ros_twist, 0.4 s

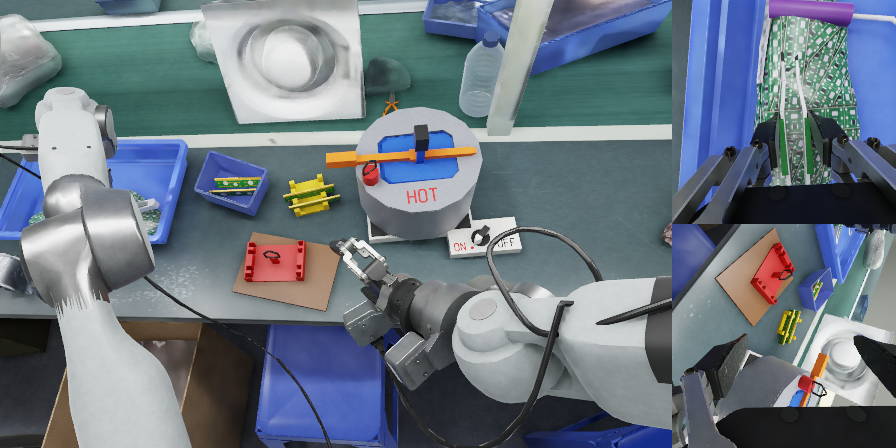R 388 116 209, 53 59 -62, 42 45 79, 94. L 560 659 33, -7 30 -95, 98 18 -1, 27. Camera 141 34 850, 44 15 -89, 8 -99 -12

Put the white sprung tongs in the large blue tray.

right_twist: {linear: {x: 0.000, y: 0.000, z: 0.000}, angular: {x: 0.00, y: 0.00, z: 0.00}}
right_gripper: {position: 0.095}
left_twist: {linear: {x: 0.000, y: 0.001, z: -0.005}, angular: {x: 0.01, y: -0.01, z: 0.00}}
left_gripper: {position: 0.050}
